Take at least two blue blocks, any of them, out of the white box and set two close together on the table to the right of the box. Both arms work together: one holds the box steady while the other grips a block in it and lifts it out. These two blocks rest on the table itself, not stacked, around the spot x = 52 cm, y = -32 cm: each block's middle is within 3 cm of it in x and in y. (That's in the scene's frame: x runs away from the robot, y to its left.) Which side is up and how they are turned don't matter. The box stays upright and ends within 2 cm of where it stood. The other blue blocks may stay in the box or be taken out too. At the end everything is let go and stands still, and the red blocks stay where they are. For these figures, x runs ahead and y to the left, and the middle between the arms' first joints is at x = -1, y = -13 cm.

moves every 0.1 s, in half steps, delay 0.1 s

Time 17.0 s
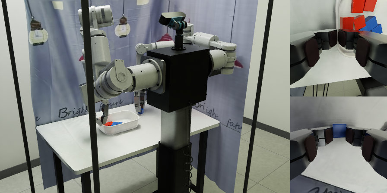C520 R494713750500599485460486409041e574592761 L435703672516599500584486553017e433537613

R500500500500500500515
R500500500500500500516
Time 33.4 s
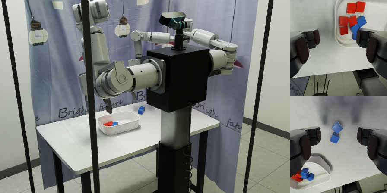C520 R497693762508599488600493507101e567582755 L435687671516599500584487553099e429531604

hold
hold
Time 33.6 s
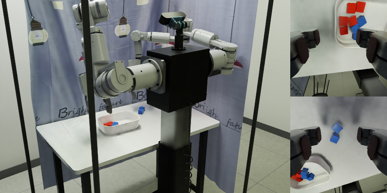C520 R497693762508599488600493507101e567582755 L435687671516599500584487553099e429531604

hold
hold
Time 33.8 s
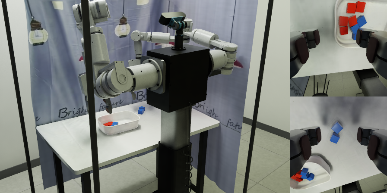C520 R497693762508599488600493507101e567582755 L435687671516599500584487553099e429531604

hold
hold
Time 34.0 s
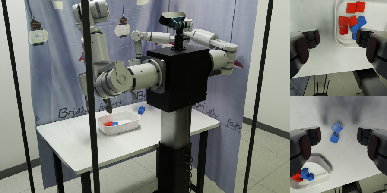C520 R497693762508599488600493507101e567582755 L435687671516599500584487553099e429531604

hold
hold
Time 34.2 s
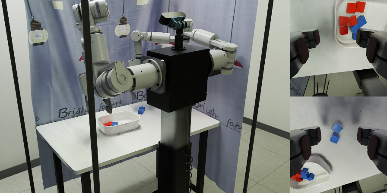C520 R497693762508599488600493507101e567582755 L435687671516599500584487553099e429531604

hold
hold
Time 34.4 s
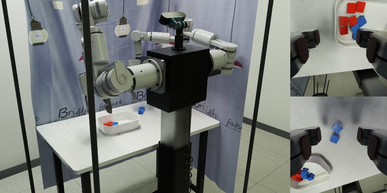C520 R497693762508599488600493507101e567582755 L435687671516599500584487553099e429531604

hold
hold
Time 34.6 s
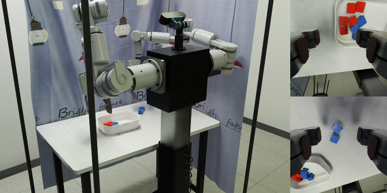C520 R497693762508599488600493507101e567582755 L435687671516599500584487553100e429531604

hold
hold
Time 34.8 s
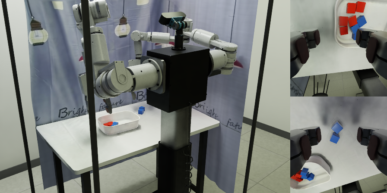C520 R497693762508599488600493507101e567582755 L435687671516599500584487553100e429531604

hold
hold
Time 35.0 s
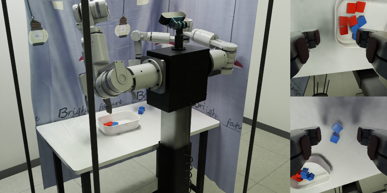C520 R497693762508599488600493507101e567582755 L435687671516599500584487553100e429531604

hold
hold
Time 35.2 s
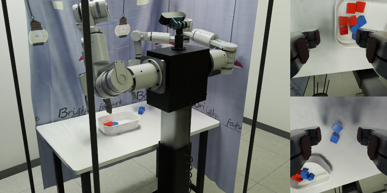C520 R497693762508599488600493507101e567582755 L435687671516599500584487553100e429531604

hold
hold
